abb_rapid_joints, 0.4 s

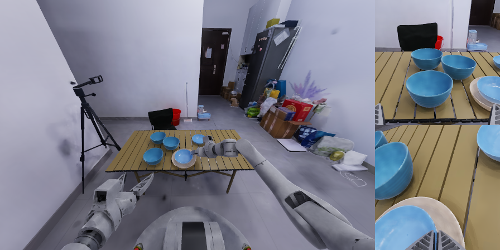R joints -29 -27 -23 -98 76 -57 -22, 614 -11 47, 53 53 -66, 30 -85 -44, 2. L joints 127 -2 -8 -163 -6 17 -6, 340 251 180, 93 -2 -36, -2 -100 2, 119. Base. Camera 38 25 629, 86 0 -50, 0 -100 0
T_ROB_R: MoveAbsJ [-29.4,-26.7,-22.7,-97.9,75.7,-57.4,-21.8], vmax, fine, tool0;
T_ROB_R: g_MoveTo 1.9;
T_ROB_L: MoveAbsJ [126.8,-2.3,-8.1,-162.6,-6.1,16.6,-6.0], vmax, fine, tool0;
T_ROB_L: g_MoveTo 118.7;
Set_base [0.0,0.0,0.0];

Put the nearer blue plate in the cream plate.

T_ROB_R: MoveAbsJ [-29.4,-26.7,-23.2,-97.4,74.9,-56.7,-21.0], vmax, fine, tool0;
T_ROB_R: g_MoveTo 0.0;
T_ROB_L: g_MoveTo 118.6;
